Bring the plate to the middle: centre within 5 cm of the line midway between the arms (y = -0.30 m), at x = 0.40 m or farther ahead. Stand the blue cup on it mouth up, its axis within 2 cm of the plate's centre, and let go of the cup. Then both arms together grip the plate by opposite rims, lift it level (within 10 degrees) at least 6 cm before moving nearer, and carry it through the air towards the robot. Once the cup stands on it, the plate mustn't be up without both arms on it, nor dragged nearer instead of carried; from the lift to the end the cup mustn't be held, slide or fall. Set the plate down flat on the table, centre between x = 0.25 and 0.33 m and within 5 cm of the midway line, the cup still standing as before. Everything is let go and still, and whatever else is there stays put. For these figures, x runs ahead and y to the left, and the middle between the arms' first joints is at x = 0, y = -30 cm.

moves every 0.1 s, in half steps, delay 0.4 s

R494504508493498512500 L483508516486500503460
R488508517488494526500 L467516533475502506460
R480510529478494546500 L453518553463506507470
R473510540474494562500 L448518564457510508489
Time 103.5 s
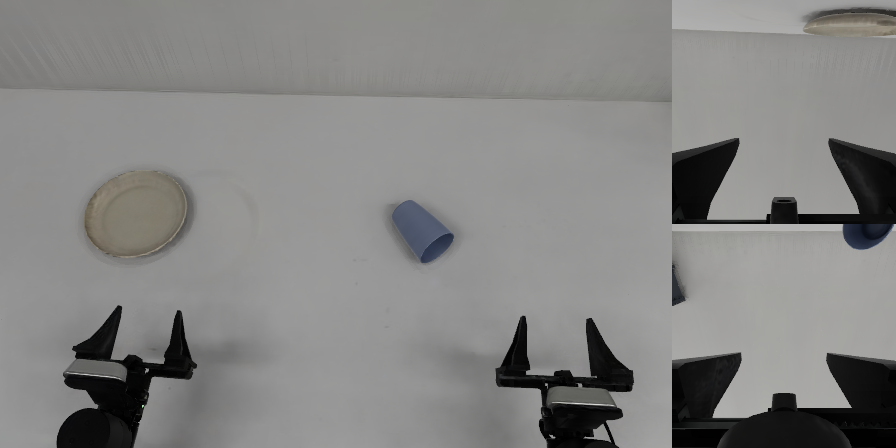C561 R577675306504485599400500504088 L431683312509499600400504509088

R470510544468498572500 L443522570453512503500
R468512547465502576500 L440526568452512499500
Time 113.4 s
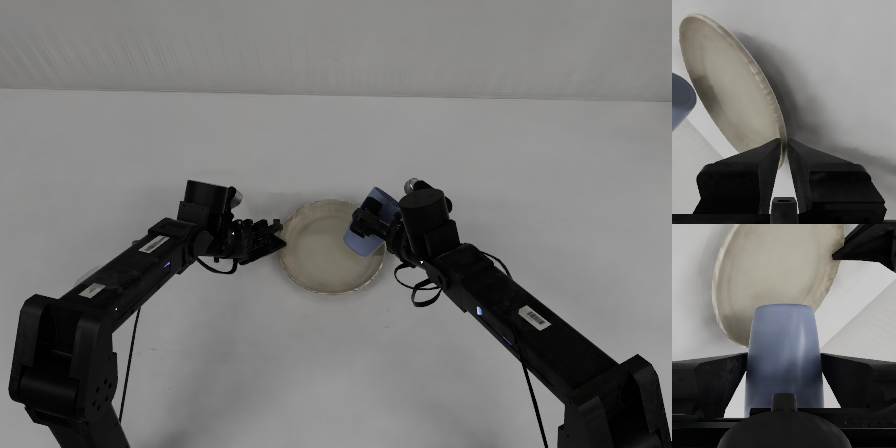C561 R514694354455563563424436510072 L479712351564571529425566501006

R464478503564462476490 L496502507
R467484502562464477490 L495502505
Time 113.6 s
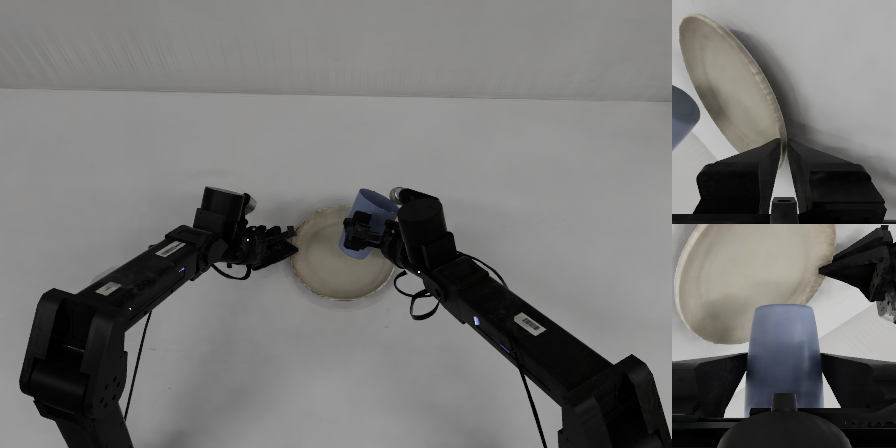C561 R511695353450557565419444486072 L482715351564572528425566501006

R470494503560468477490 L497502505
R471502501559472480490 L497502505
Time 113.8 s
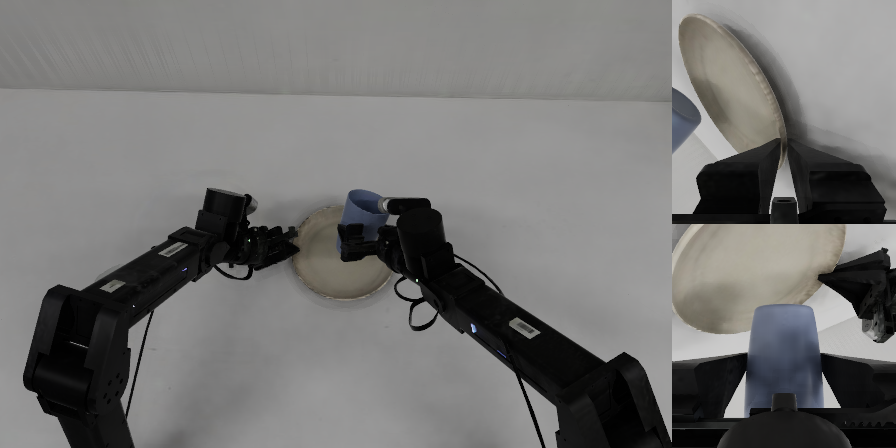C561 R508695353446550567417455466072 L483716351564571529425567501006

R480516501544480487490 L497502505
R486522503532488494490 L497502503
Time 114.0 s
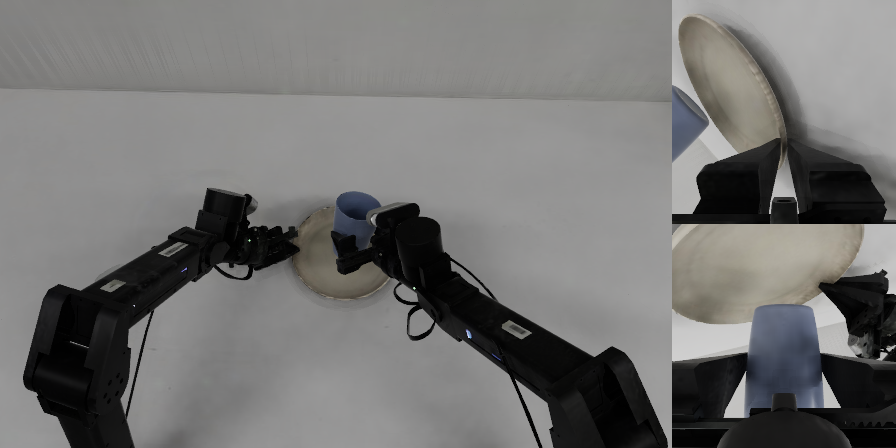C561 R506696353441544568419470450072 L483716351564571529425567501006

R491502506520494499490
R493482506513496503490
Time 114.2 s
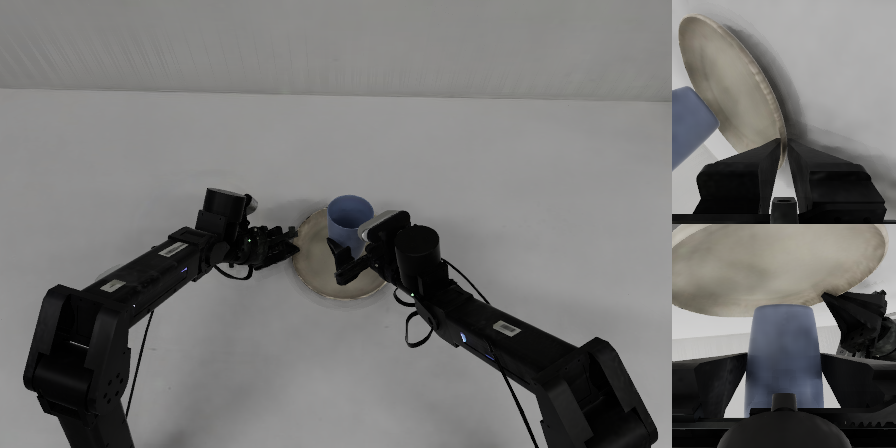C561 R504699352438538569423485438072 L483716351564571529425567501006

R493472506512498505490
R495474505510500506490
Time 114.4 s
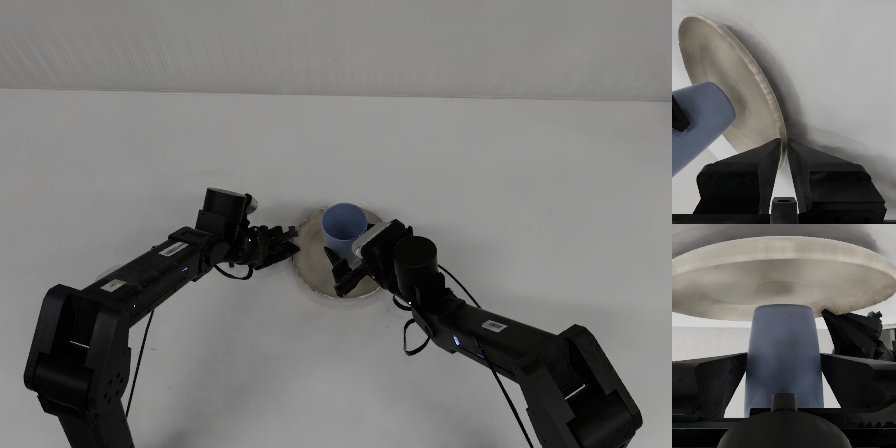C561 R502703352436534568426495433072 L483716352564571529425566501006

R495476505507500504490
R497480505507500504490
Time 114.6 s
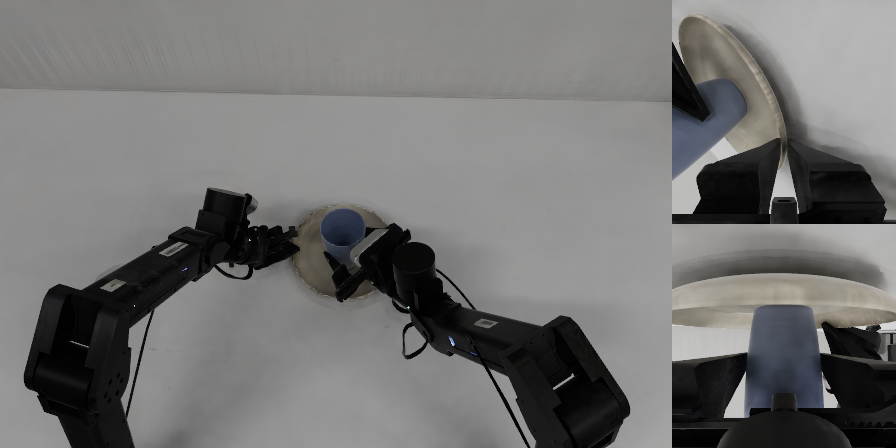C561 R502706352435533568427499432072 L483716352564571529425566501006

R497484503505500503490
R497486503
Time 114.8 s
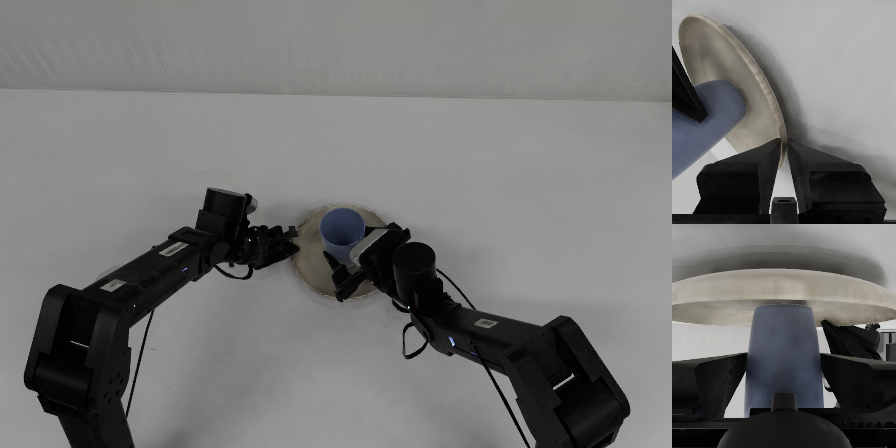C561 R502705352435532569427499431072 L483716352564571530425566501006

R499492502
R498496500
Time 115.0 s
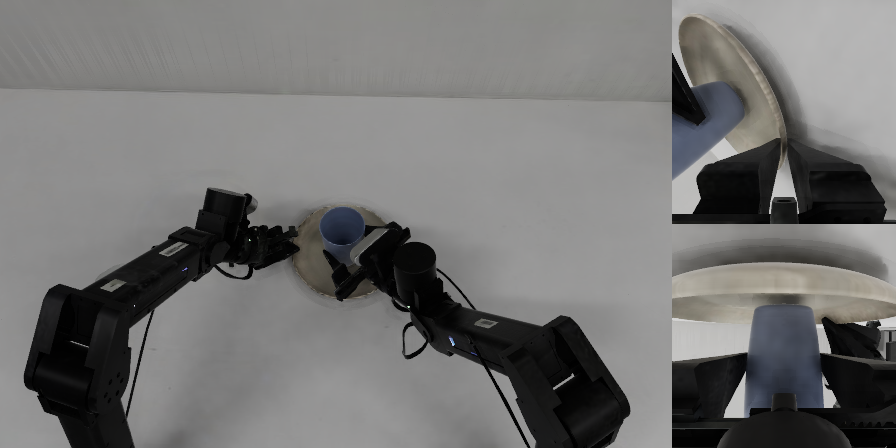C561 R502704352435531569427499431072 L483716352564571530425566501006

hold
hold
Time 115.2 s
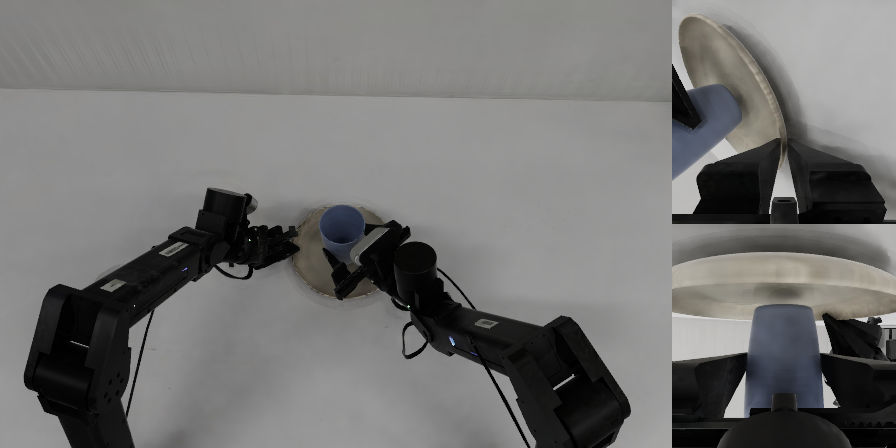C561 R502703352434530569427500431072 L483716352564571530425566501006

hold
hold
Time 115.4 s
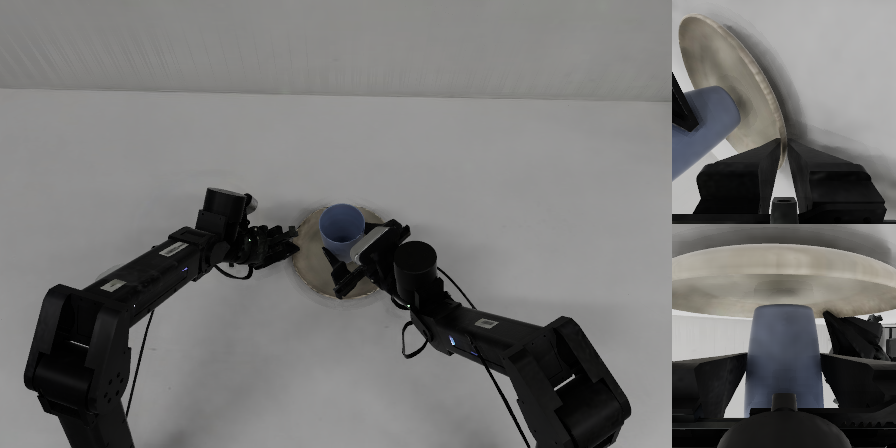C561 R502703353434529569427500431072 L483716352564571530425566501006

R502504500 L500500500500500502515
R504508499 L500500500500500502515
R505512497 L502498500500500500511
R507518496 L506492499
R506520499 L506492499
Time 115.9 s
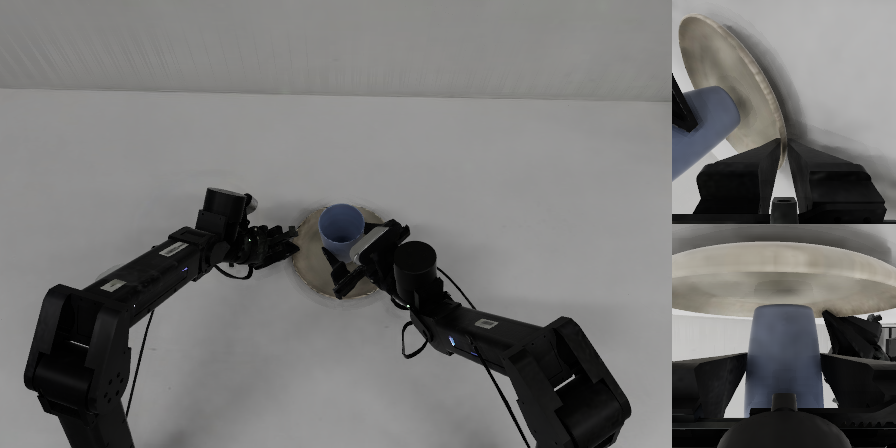C561 R501703352434529569427500431072 L482716352563571530425566501007

R504520499 L506494499
R502516500 L504494501
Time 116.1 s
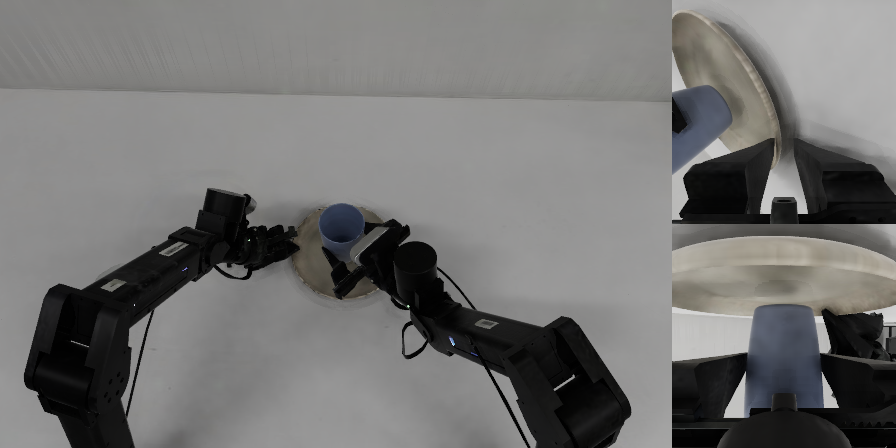C561 R502702352434528570427500431072 L481717352561573531423564500019

R502516500 L502496501
R502518500 L502496501
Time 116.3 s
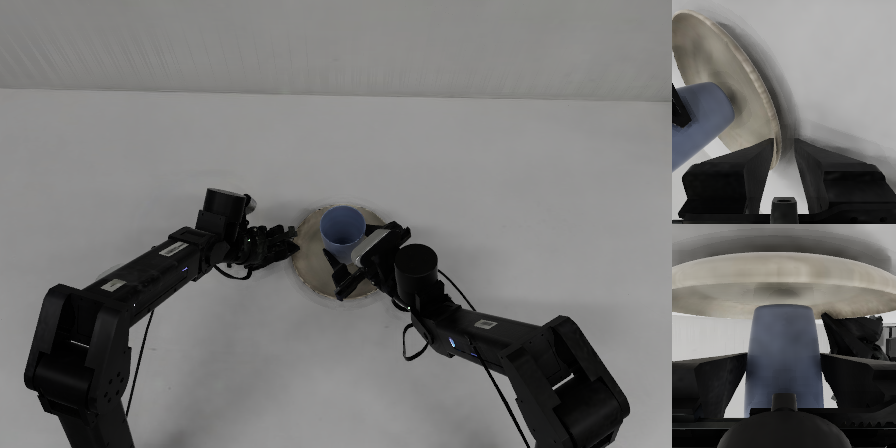C561 R502704352434529570427500431072 L481717352561573530424564500020

R504516499 L502496501
R504516499 L502496501
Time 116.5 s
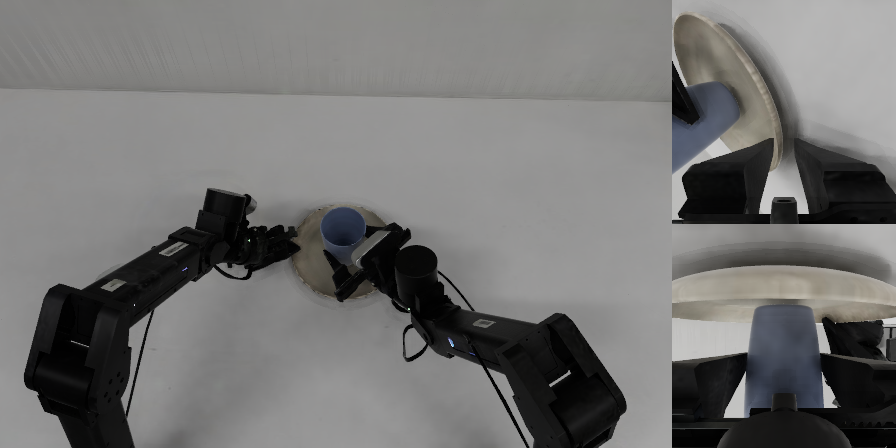C561 R502705352434529570427500431072 L482717352562572530424565500020

R503522497
R501520498
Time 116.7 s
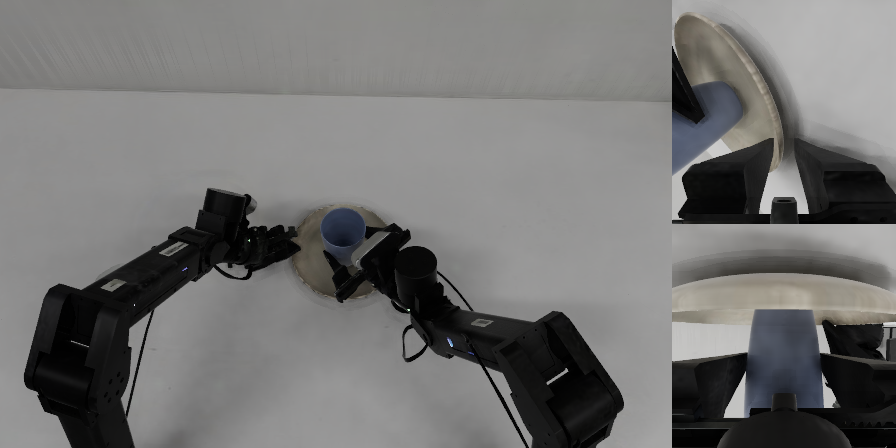C561 R502706352434528570427500431072 L482717352562572530424565500020

R503524497
R503532497
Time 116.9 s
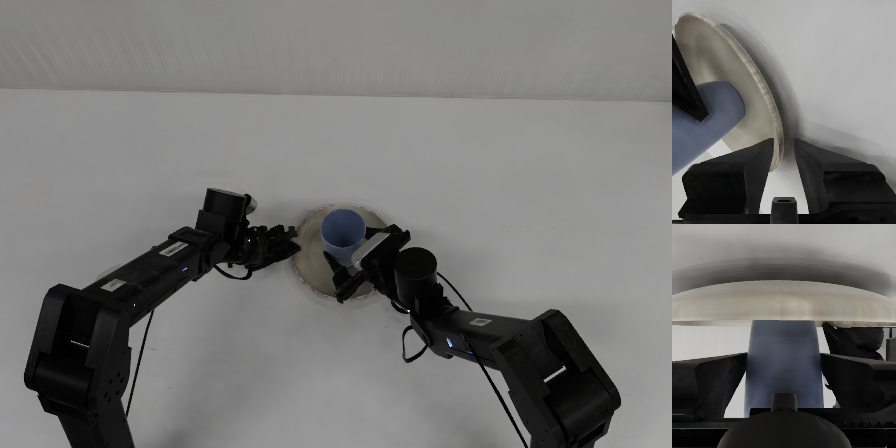C561 R502706352434528570427500431072 L482717352562572530424565500020

R505530495495500497490
R500500500500500500490
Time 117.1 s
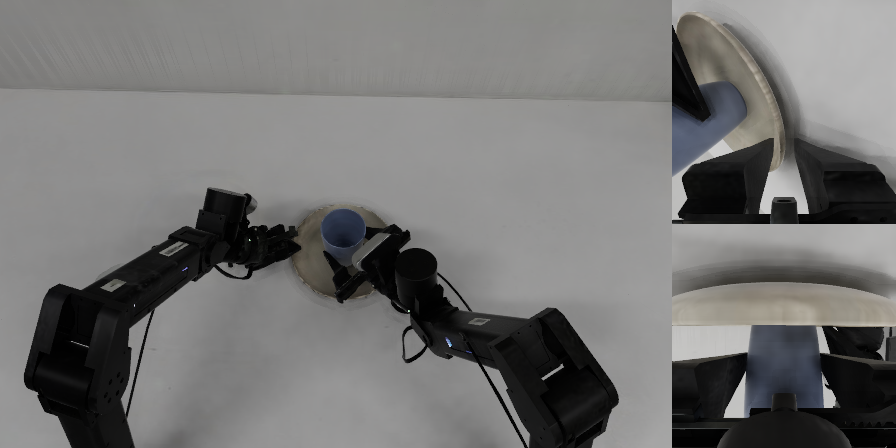C561 R502706353434526570427500431072 L482717352562572530424565501020

hold
R500504500
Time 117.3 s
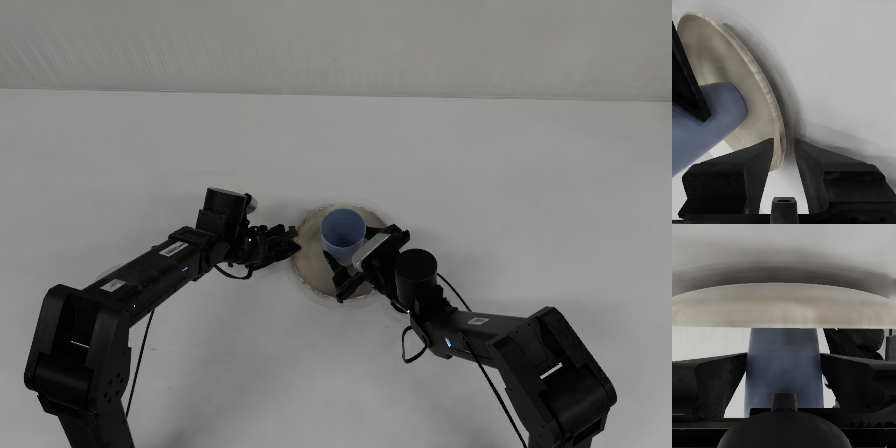C561 R502706353434525570427501431072 L482717352562572530424565501020

R500504500
R500504498
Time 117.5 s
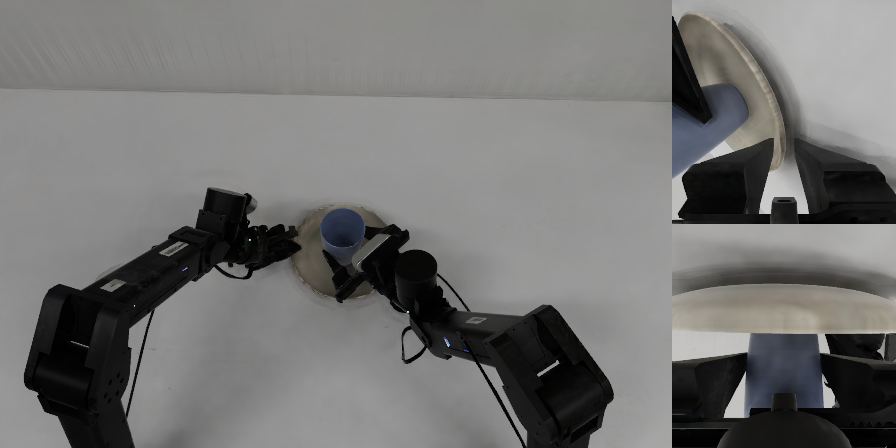C561 R502706353433524571428501431072 L482717352562572530424565501020

R501506498
R501504498
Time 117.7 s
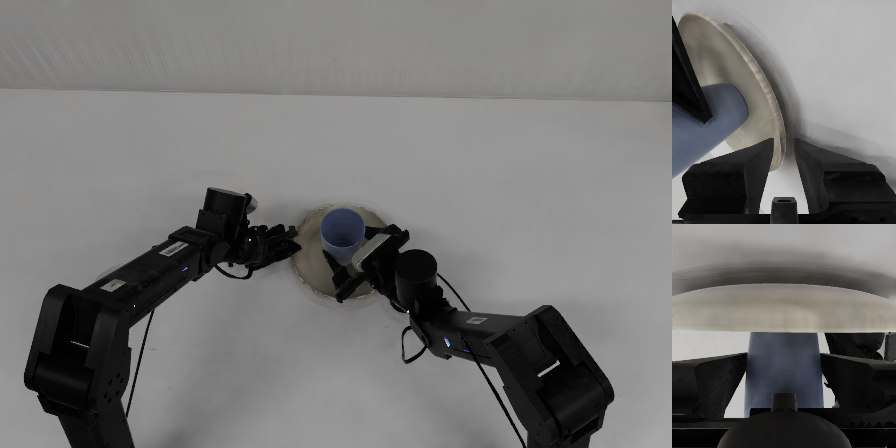C561 R502706353433524570428501431072 L482717352562572530424565501020

R502504500500500500517
R502504500500500500517
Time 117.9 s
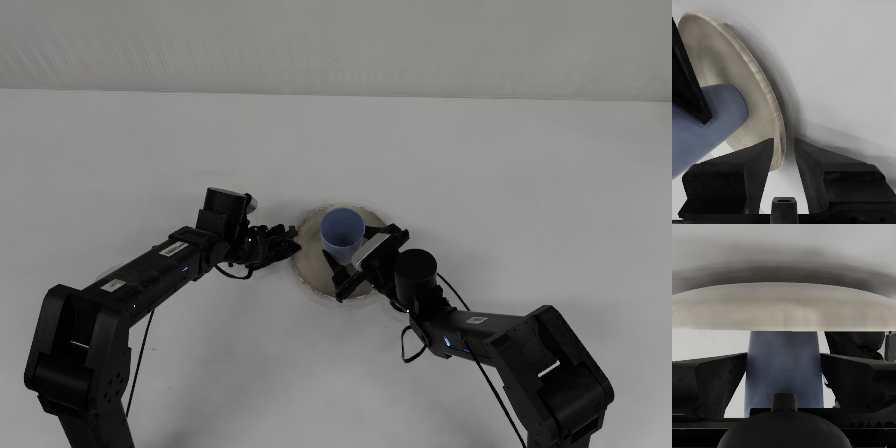C561 R501706353433525570428501431072 L482717352563572530424565501020

R502504500500500500513
R502506500
R502504500
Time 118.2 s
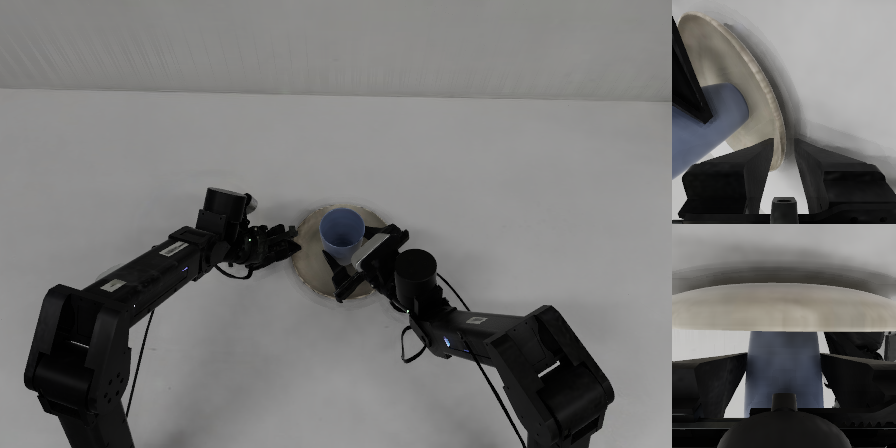C561 R501706353433525570428501431074 L482717352563572530424565501020

hold
hold
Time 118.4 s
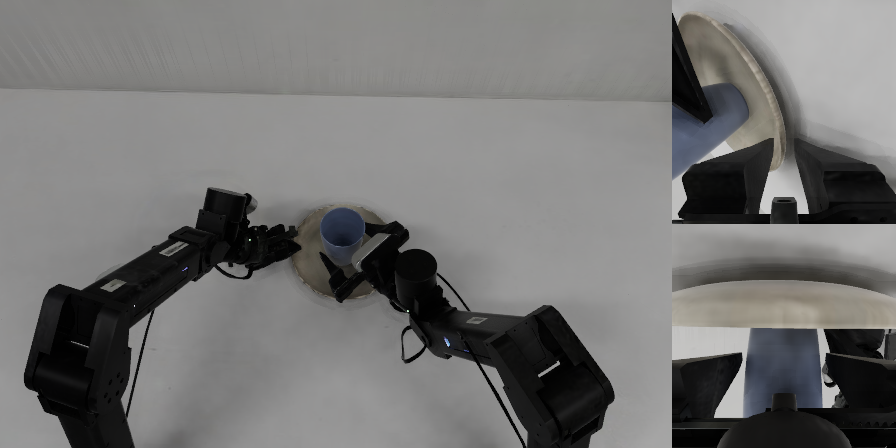C561 R501706353433524570428501431087 L482716352563572530424565501020

hold
hold
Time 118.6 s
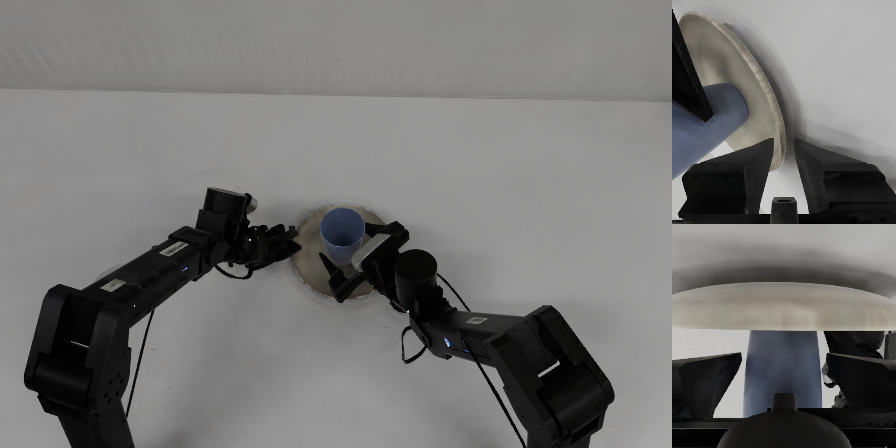C561 R502706353433524570428501431088 L482716352563572530424565501020

R515498484498500500500
R529496468494500499500
R546488454488500501500
R554486444484500500500
R560496461461504501500
R563506479439506503500
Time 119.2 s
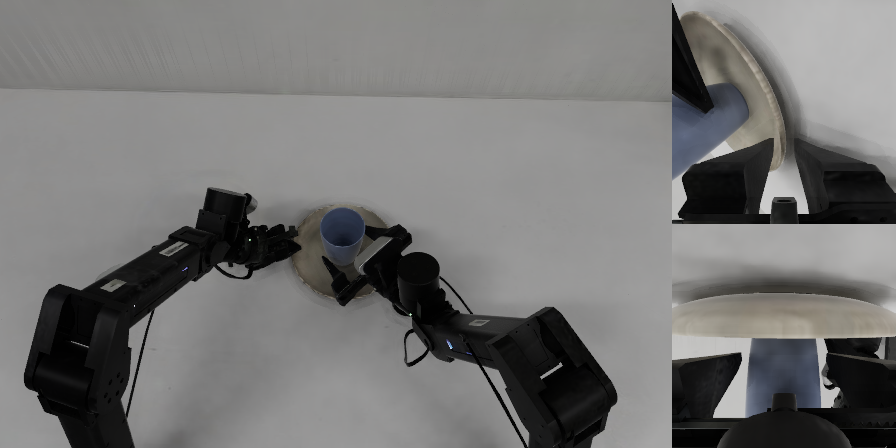C561 R504707351434526570427500431088 L482716352563572530424565501020

R561516497419512505500
R552522504409514508500
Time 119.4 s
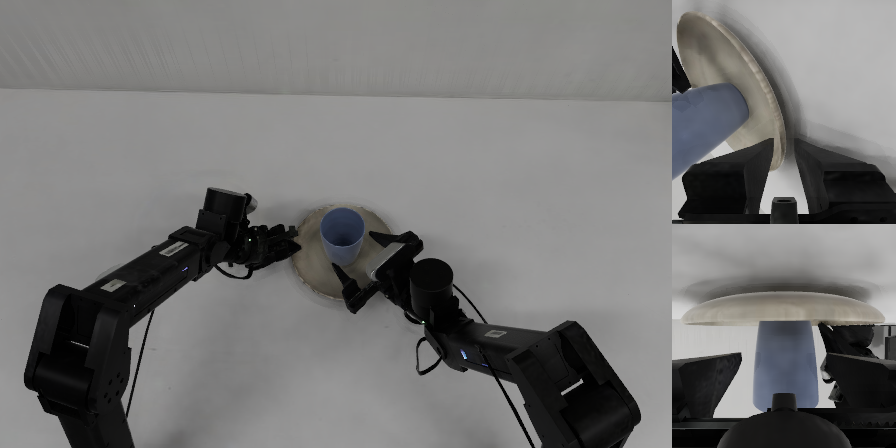C561 R509705346434528570427498432088 L482716352563572530424565501020

R548524505408518510500
R550524502407520514500
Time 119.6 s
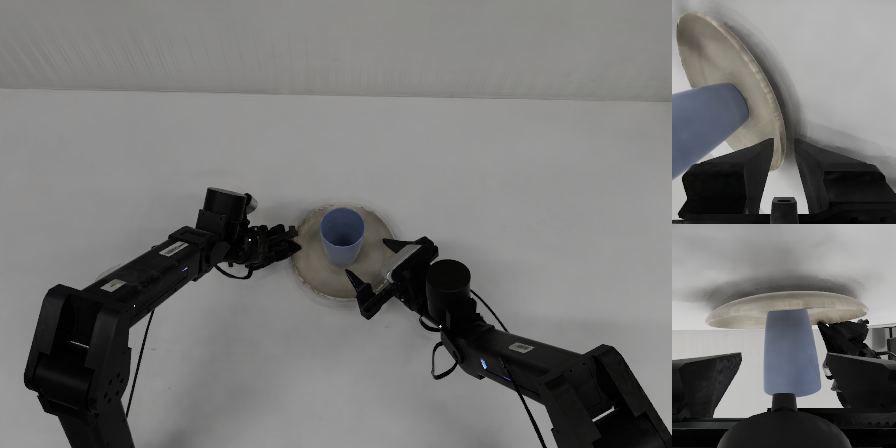C561 R515704344435537567426490434088 L482716352563572530424565501020

R548522501409524516500
R545516499414526519500
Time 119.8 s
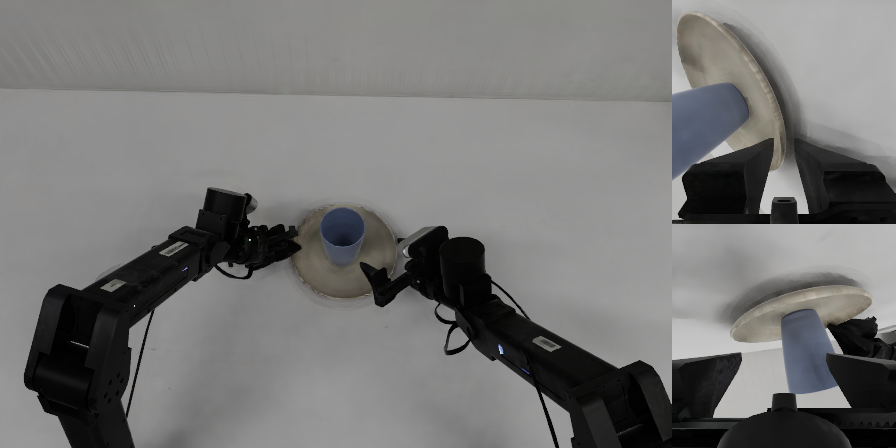C561 R521704346437551559423473442088 L482716352563572530424565501020

R532510496432522517500
R521506493448518513500
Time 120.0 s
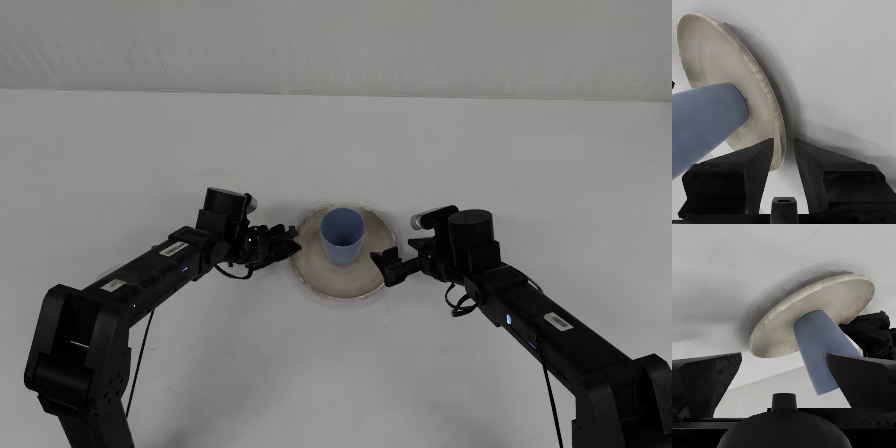C561 R526705348439564547421456457088 L482716352563572530424565501020

R506502490471508507500
R500498492488502503500
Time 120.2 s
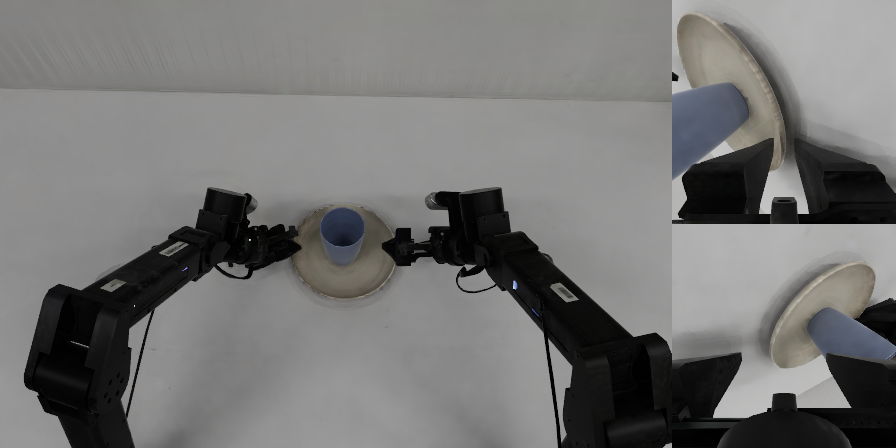C561 R531707350439572534421443477088 L482716352563572530424565501020

R497496495
R497496497
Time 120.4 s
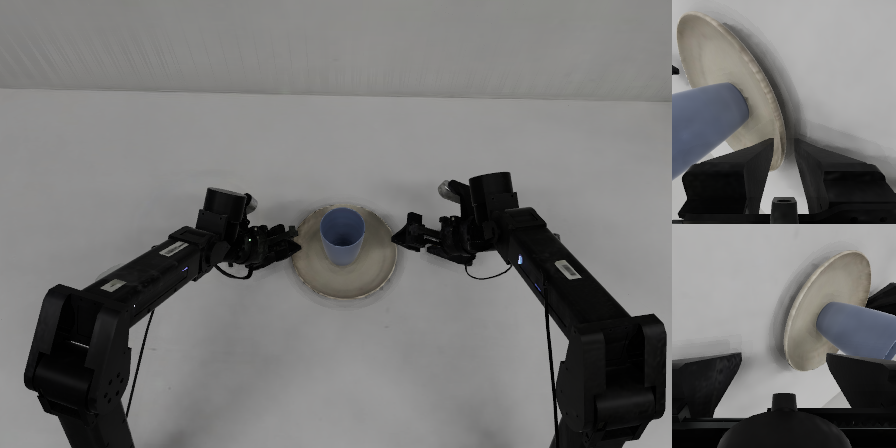C561 R534708351438575524423437495088 L482716352563572530424565501020

R497496497
R497496497
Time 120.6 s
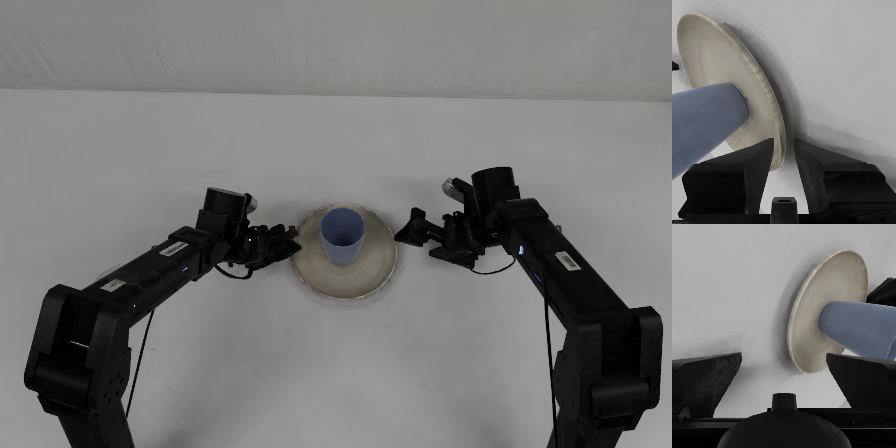C561 R535709350437575519424436502088 L482716352563572530424565501020

R498496499
R498496499
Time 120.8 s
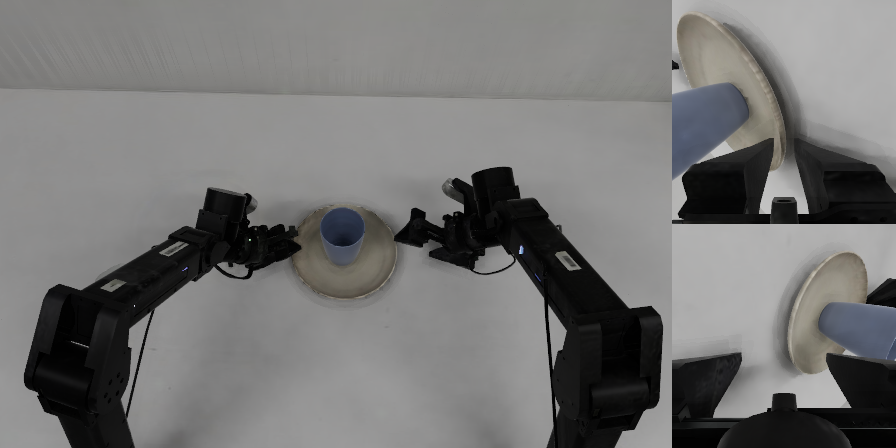C561 R535709350437575519424436503088 L482716352563572530424565501020

hold
hold
hold
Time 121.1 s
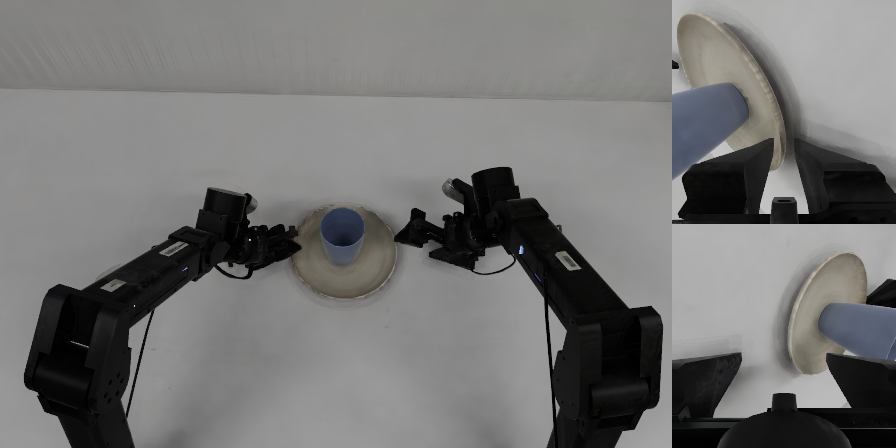C561 R535709350437575519424436503088 L482716352563572530424565501020

hold
hold
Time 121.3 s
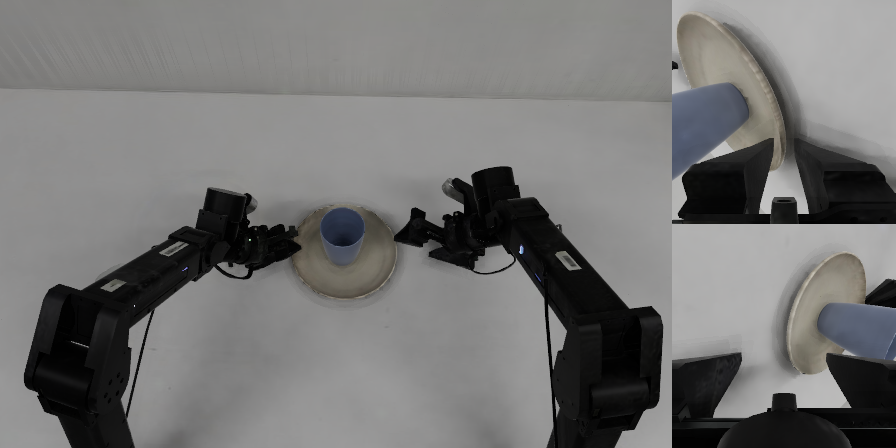C561 R535708350437575519424435503088 L482716352563572530424565501020

R486514501498500500460 L500500500496504501507
R471528501498500500460 L500500498490508502507
R464534503500500500460 L499502496486512503500
R468534504500502500472 L498506492484514502500
R475530508502502500485 L498506490484514502500
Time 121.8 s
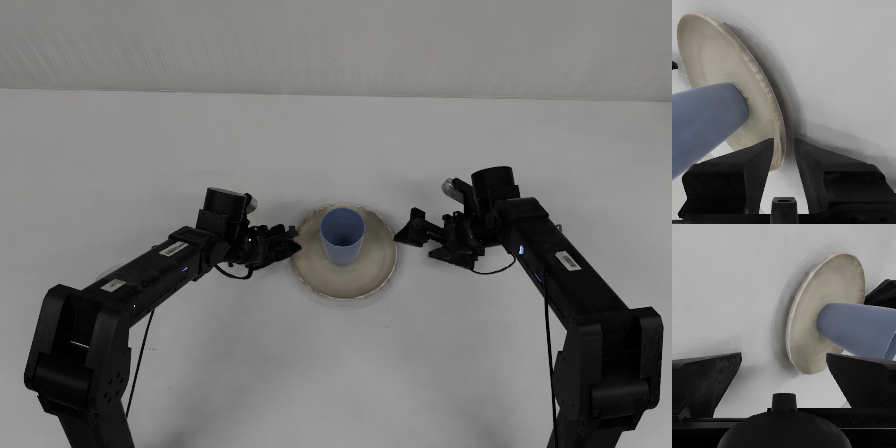C561 R534708350437575519424435503081 L482716352563572530424565501021

R477528508 L500506490484514502500
R487520505 L498506490488510501500
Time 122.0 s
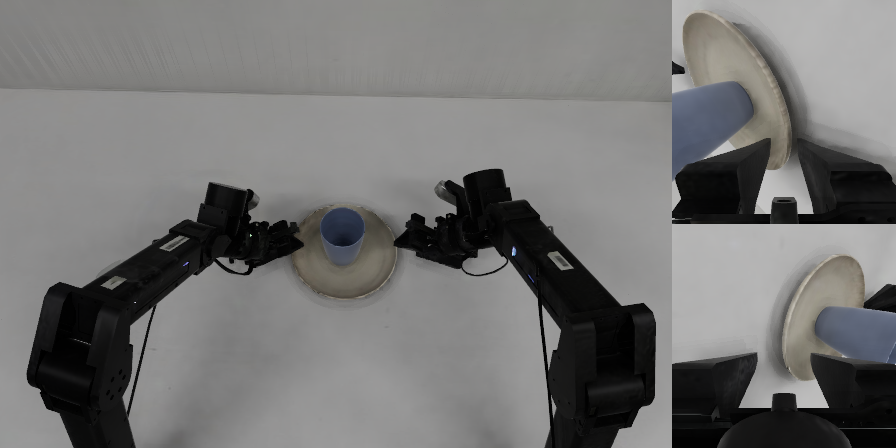C561 R531711349436575517424435503049 L483715353563573527424565501026

R497510505 L498506490494506499500
R503506505 L499506494
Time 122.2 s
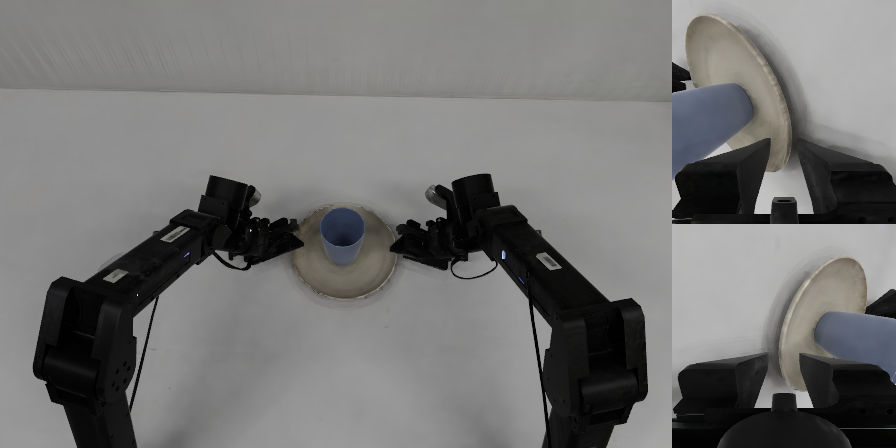C561 R527713349436575517425434503030 L483715353564574521424565501026

R503506503 L499504496
R505506503 L499504496
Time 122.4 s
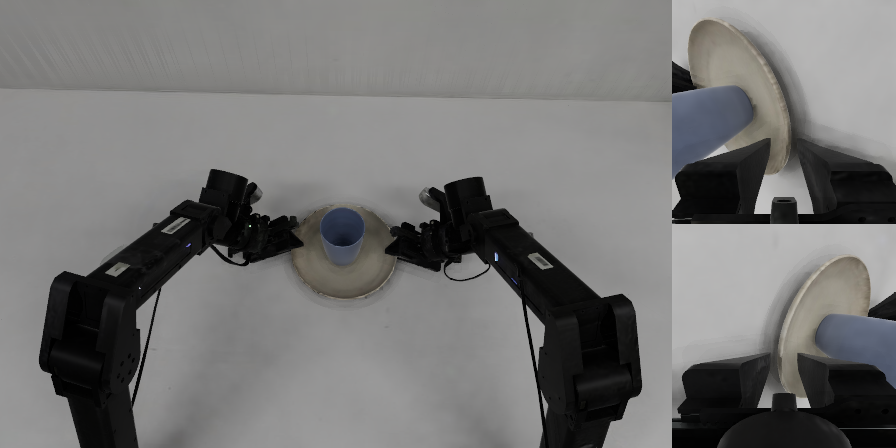C561 R525715350435574518425434503028 L483715353564575516424565501026

R505506503 L499506496
R503506503 L499504496
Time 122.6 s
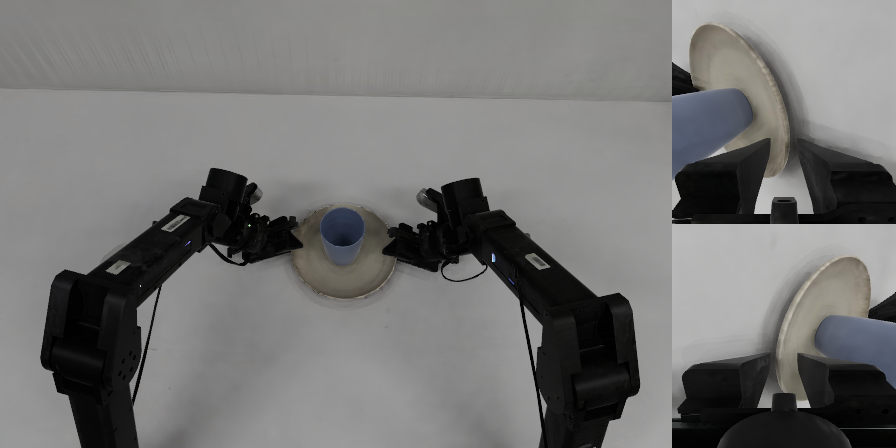C561 R525716350435574518425434503028 L482715352564575514424565501026

R502504501
hold
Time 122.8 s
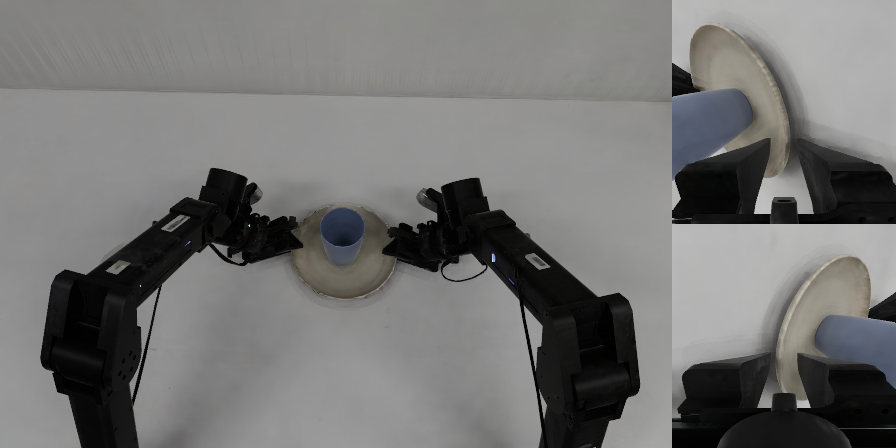C561 R525716350436574518425434503028 L482715352565575514424565502026

hold
hold
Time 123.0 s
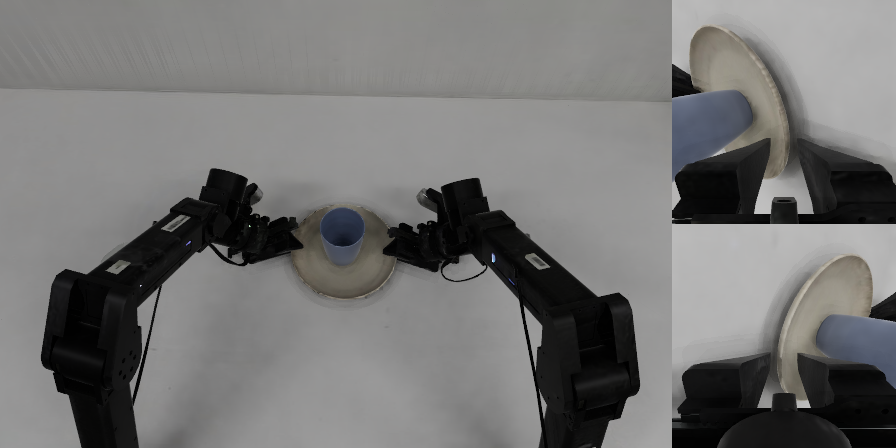C561 R525716350436575518424435503028 L482716352565575514424565502026

hold
R500500500500500500473 L500500500500500500473
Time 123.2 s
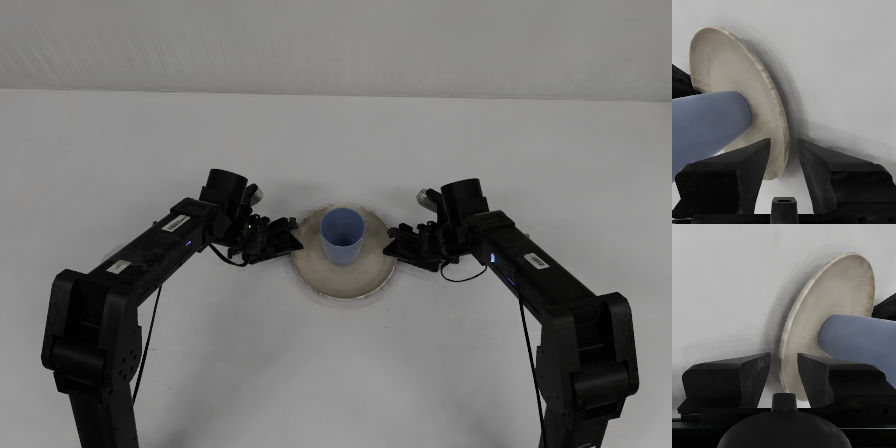C561 R525716350436575518424435503028 L482716352565575513424565502026

R500500500500500500473 L500500500500500500473
R500500500500500500487 L500500500500500500487
R498498500500500500495 L500500502500500500494
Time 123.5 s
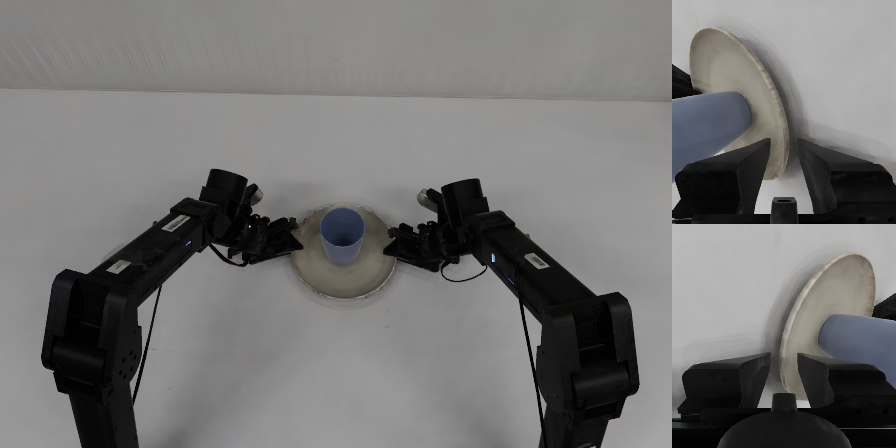C561 R525717350436575518424435503028 L482716351565575513424565502026

R498498500500500500495 L502500500500500500494
R498498500500500500495 L500500500500500500494
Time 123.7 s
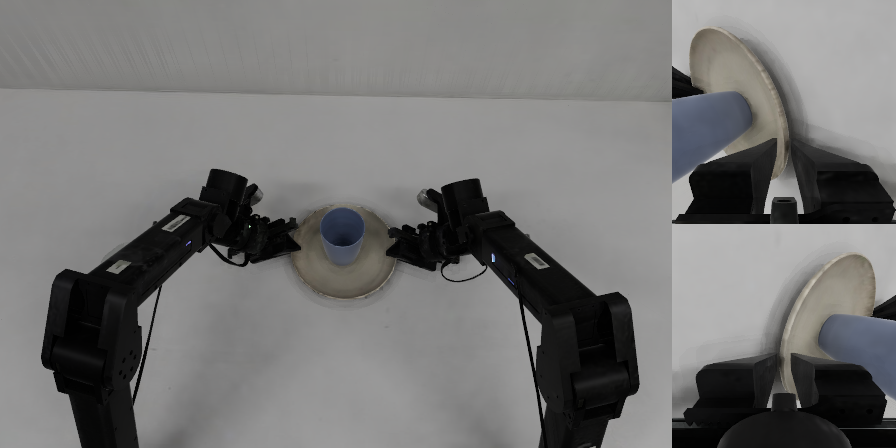C561 R525717350436575518424435503010 L482716352565575513424565502010

hold
hold
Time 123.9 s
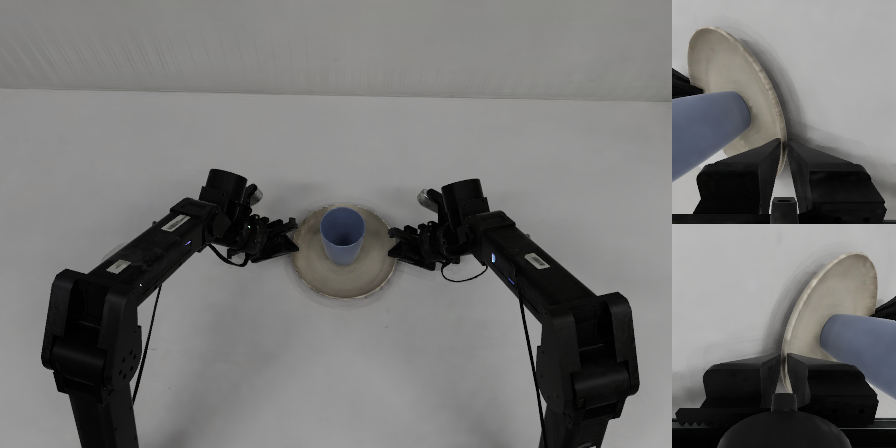C561 R525717350437575518424435503007 L482716352564575513424565501006

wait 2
R498484500 L500484502
R498468500 L500470502
R500442500 L500444500
R500424498 L502424500
R498412499 L500412498
R497412497 L499412496
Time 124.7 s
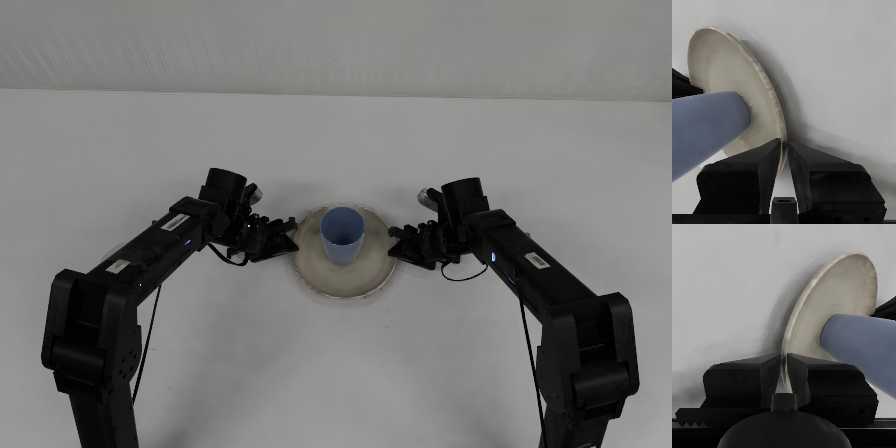C561 R525715350437575518424435504007 L482715352565575513424565501006

R496428466 L498428467
R496444439 L498444441
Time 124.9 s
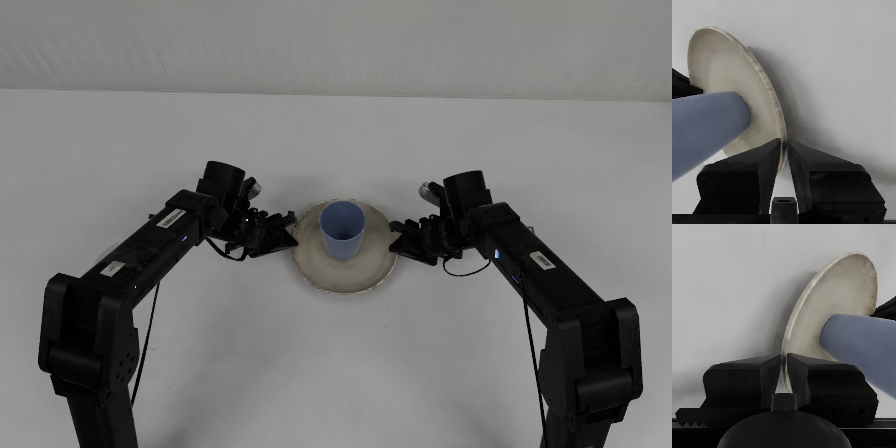C561 R526710350437575518424435504007 L482709352565575513424565502006

R496470417 L498470416
R496490406 L498490408
